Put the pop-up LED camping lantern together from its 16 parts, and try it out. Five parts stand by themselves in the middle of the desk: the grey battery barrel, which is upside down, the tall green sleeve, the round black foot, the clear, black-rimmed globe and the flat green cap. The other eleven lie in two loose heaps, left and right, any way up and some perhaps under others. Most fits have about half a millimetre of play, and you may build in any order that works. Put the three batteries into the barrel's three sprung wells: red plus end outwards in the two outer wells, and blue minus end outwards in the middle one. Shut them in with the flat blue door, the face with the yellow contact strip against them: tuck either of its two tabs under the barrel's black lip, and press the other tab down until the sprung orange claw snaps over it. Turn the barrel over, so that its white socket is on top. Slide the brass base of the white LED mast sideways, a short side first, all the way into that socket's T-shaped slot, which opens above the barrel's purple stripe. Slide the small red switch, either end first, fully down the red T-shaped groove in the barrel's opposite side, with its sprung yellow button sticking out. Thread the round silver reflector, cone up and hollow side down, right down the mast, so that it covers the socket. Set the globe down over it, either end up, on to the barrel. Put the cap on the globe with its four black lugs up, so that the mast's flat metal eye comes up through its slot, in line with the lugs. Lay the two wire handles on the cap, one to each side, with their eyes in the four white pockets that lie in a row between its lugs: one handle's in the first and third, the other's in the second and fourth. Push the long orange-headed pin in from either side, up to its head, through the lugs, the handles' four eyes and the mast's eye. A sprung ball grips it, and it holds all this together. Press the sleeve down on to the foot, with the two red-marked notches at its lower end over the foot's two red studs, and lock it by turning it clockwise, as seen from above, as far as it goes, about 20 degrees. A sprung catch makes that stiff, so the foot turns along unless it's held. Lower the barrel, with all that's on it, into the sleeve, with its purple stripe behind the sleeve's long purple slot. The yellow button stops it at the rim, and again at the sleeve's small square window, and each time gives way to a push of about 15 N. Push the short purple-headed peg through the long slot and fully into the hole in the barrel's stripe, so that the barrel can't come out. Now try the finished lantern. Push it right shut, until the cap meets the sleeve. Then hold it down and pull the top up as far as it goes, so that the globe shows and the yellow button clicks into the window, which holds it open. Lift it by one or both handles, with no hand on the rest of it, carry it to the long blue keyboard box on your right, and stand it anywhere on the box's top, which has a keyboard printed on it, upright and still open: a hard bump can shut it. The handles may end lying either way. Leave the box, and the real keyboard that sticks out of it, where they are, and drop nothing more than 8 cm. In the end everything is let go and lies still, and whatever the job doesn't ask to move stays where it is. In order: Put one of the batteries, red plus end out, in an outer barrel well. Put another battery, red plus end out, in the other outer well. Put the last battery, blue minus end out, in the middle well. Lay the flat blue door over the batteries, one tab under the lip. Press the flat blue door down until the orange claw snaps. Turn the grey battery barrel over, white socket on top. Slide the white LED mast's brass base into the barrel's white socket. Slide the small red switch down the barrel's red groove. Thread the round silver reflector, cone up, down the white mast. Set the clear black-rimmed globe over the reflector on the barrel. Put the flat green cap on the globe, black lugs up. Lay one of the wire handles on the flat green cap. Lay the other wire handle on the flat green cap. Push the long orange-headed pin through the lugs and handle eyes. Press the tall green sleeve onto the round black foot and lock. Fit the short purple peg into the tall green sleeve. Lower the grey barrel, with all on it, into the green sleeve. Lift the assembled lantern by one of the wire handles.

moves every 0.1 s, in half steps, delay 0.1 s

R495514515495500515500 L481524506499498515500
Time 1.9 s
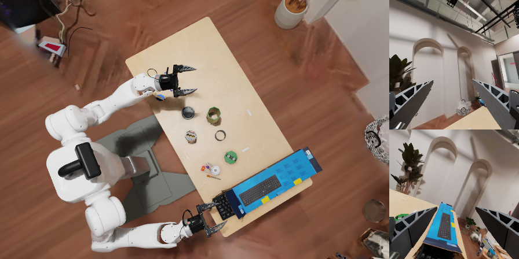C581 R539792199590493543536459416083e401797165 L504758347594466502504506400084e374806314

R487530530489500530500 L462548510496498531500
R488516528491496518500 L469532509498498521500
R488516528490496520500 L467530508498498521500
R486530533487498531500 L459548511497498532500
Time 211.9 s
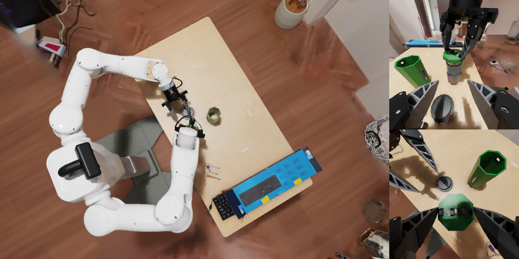C581 R498817298507594534597501477070e487714211 L487819318546550427415501447060e384755360

hold
hold
hold
hold
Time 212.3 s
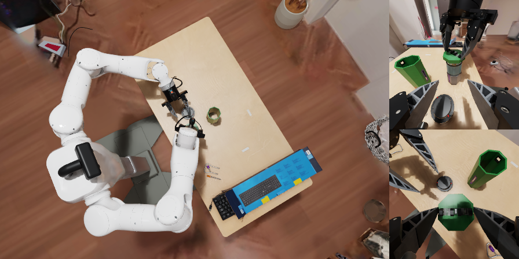C581 R498817298507594534597500478070e488714211 L487819318546550427415501447060e384755360

R500502500
R500508500
R500514500
R500512500
R500508500
R500506500
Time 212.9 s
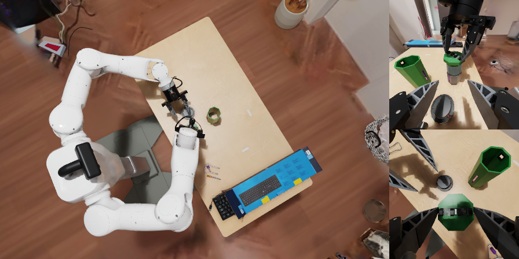C581 R498819298507594534598501478070e488715212 L487819318546550427415501447060e384755360

R500508500
R500510500
R501506498
hold
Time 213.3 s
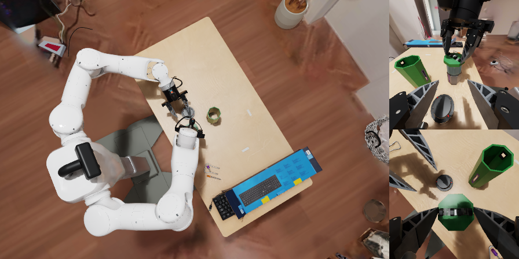C581 R498821299507594534598501478070e488716212 L487819318546550427415501447060e384755360

hold
hold
R500500500500500500514
R500500500500500500511
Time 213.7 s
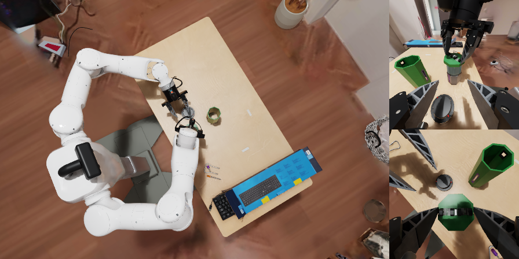C581 R498821298507594534598500478070e488716212 L487819318546550427415501447060e384755360

R500500500500500500508
hold
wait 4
R501472498
R501442498
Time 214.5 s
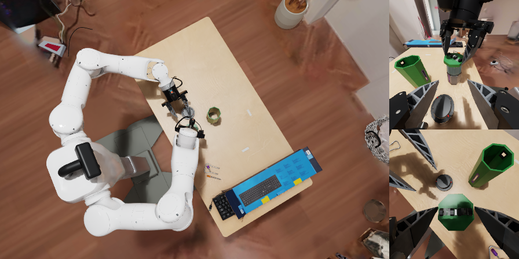C581 R498820298507594534598500478079e488715211 L487819318546550427415501447060e384755360

R515430470
R525440437
R530470421500504500500
R525494428
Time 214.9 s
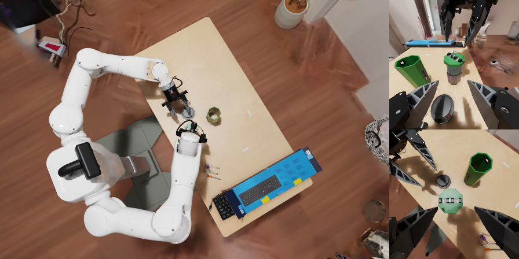C581 R501809290507594534598500478079e486710202 L487819318546550427415501447060e384755360

R522508428
R524512429
R523518431
R522522433
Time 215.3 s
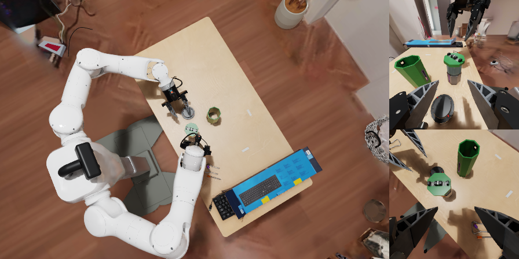C581 R506810276508594534597500477079e485710189 L487819318546550427415501447060e384755360

R521526435
R521530437e495528448
R521532437e494528450
R517540439
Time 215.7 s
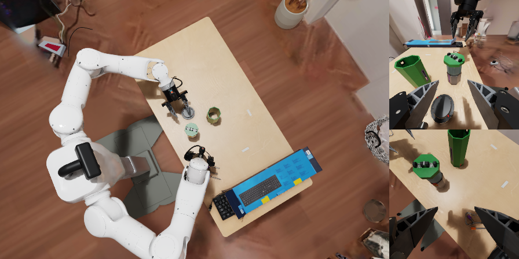C581 R511816263508594534597500477079e484714179 L487819318546550427415501447060e384755360

R517544444
R517548444499504502500
R517552448
R513554455
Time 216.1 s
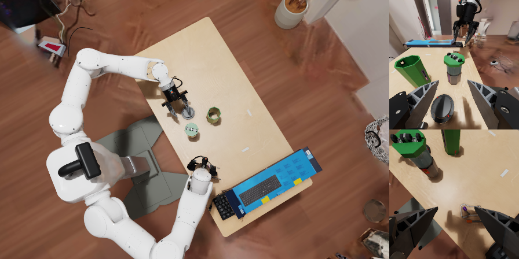C581 R515824252508594534597500477079e483718173 L487819318546550427415501447060e384755360

R511548465e501532485
R510540471e501528485
R505532485
R504528493
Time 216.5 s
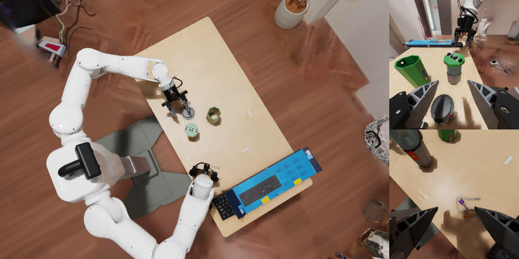C581 R517833246508594534597501476079e483723170 L487819318546550427415501447060e384755360

R503524495
R502520496
R502518496
R501516498
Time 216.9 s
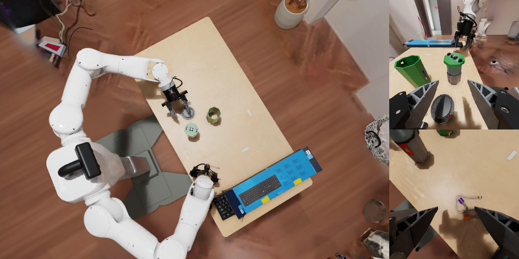C581 R517838245508594534597501476079e484726171 L487819318546550427415501447060e384755360

R504516497
R503516499
R501512498
R500504500
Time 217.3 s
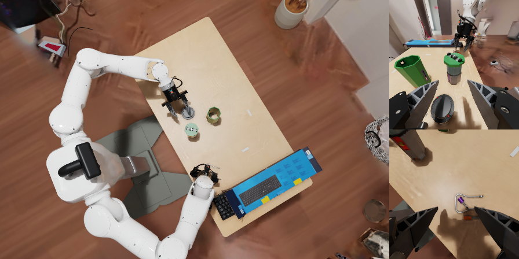C581 R518841245508594534597501476079e485727172 L487819318546550427415501447060e384755360

hold
hold
hold
R502500501499500497460
R500500500499500497460
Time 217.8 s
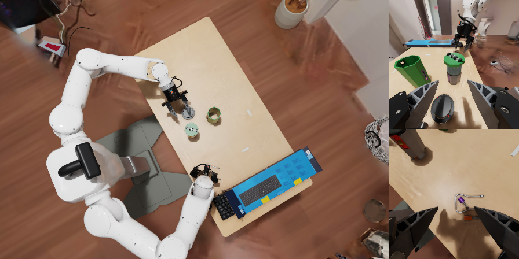C581 R518841245508594534597500476073e485727172 L487819318546550427415501447060e384755360

R497500501500500500460
R500500500500500500467
R501500498500500500480
R501500498500500500492
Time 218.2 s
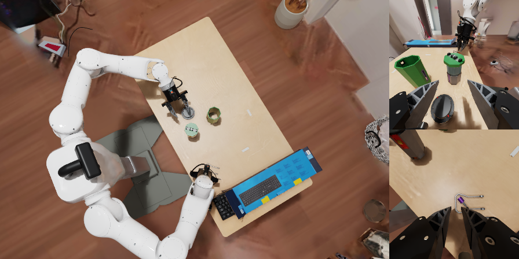C581 R518841245508594534597500476023e485727172 L487819318546550427415501447060e384755360

hold
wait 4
R501516503
R501528503
R496528503
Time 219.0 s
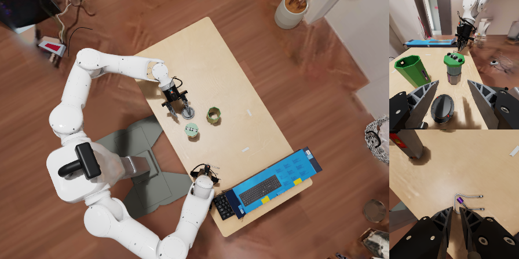C581 R518843245509594534597500476016e485728173 L487819318546550427415501447060e384755360

R498522504
R499520506
R499518506
R499512506
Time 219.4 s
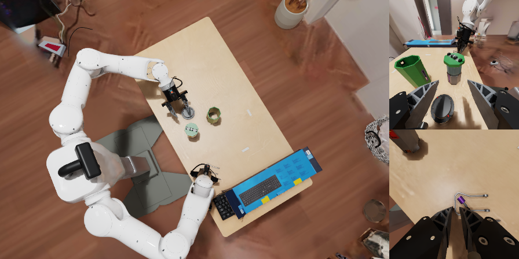C581 R518847245509594533597500476016e487730175 L487819318546550427415501447060e384755360

R498510504
R498512504
R499516506
R499512506
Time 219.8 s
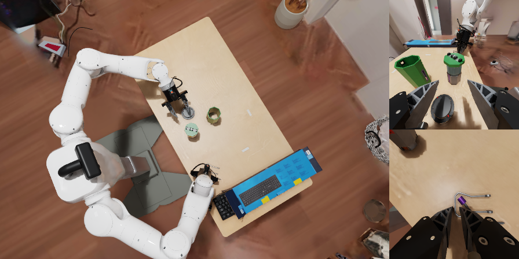C581 R518850245509594533597500476016e487731177 L487819318546550427415501447060e384755360

R498506504
hold
hold
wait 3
R500500500500500500484
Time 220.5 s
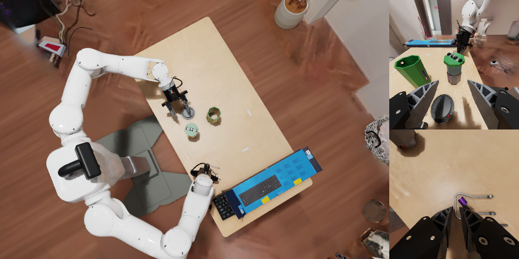C581 R518851246508594533597500476016e488732177 L487819318546550427415501447060e384755360

R500500500500500500484
R500500500500500500495
hold
hold
